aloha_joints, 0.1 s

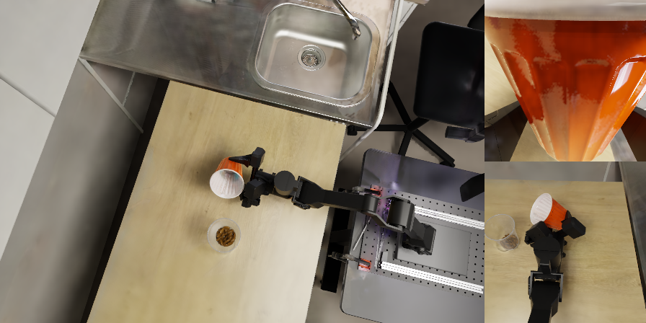R joints -5 128 88 32 2 -42, 645 -57 122, 99 -11 -12, 0 -74 67, 77. Camera 560 159 1186, 5 -23 -97, -97 -23 0
[-0.079, 2.235, 1.542, 0.565, 0.030, -0.740, 0.89]

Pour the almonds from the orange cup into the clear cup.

[-0.125, 2.272, 1.513, 0.597, 0.003, -0.493, 0.88]
